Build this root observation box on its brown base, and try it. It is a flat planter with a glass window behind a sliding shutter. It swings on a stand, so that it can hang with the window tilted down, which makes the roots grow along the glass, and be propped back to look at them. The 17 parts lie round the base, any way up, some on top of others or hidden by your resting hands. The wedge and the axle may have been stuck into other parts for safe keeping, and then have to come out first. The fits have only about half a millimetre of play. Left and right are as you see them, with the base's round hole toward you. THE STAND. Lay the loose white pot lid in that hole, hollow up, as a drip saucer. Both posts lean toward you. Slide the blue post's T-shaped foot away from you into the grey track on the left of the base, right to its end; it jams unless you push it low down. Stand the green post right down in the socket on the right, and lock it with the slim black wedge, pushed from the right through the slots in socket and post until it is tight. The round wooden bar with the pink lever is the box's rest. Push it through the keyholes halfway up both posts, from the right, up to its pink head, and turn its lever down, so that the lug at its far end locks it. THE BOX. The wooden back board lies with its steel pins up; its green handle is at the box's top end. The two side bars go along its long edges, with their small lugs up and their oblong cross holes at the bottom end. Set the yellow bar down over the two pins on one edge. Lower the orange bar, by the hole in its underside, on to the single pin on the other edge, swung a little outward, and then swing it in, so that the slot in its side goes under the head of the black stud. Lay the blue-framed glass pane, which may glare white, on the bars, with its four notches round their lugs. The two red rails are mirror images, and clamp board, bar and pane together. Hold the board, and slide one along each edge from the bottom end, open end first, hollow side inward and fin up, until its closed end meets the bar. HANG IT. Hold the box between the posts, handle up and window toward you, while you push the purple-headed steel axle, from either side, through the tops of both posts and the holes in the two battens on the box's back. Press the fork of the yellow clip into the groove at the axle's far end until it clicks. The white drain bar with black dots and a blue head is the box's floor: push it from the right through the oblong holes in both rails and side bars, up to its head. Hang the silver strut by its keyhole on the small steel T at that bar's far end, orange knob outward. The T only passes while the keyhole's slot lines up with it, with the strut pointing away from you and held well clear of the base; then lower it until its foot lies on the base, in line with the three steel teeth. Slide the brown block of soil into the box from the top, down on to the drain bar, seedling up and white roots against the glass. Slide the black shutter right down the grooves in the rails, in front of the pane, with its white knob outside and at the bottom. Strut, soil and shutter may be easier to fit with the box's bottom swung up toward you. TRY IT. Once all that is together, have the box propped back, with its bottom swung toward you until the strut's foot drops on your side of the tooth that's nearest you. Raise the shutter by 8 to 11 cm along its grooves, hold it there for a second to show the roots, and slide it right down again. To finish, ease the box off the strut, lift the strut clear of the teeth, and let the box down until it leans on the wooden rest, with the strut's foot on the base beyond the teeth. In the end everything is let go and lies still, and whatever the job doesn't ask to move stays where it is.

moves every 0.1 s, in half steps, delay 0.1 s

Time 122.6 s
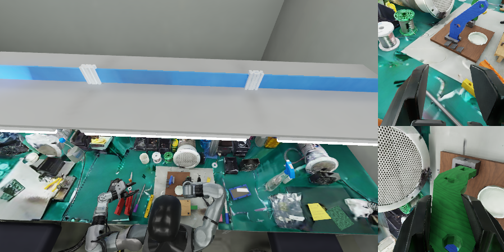C550 R503737337501577564500564423027e537680303 L428730324579536550554499416042e404706256

R499484516508502501490
R499484516508502501490
R499486516506502501490
R499486514506502501490
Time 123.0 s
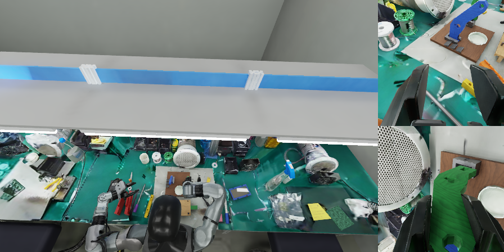C550 R503737337501577564500564423027e537680303 L428730324579536550554499416042e404706256

R499484516508502501490
R499484516508502501490
R499484516508502501490
R499486516508502501490
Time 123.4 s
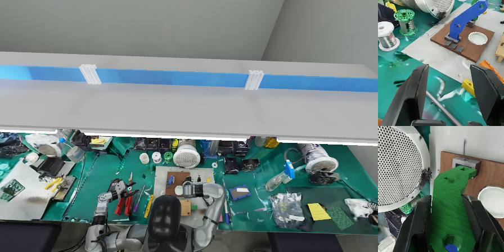C550 R503737337501577564500564423027e537680303 L428730324579536550554499416042e404706256

R499484516508502501490
R499486514506502501490
R499486514506502501490
R499486514506502501490
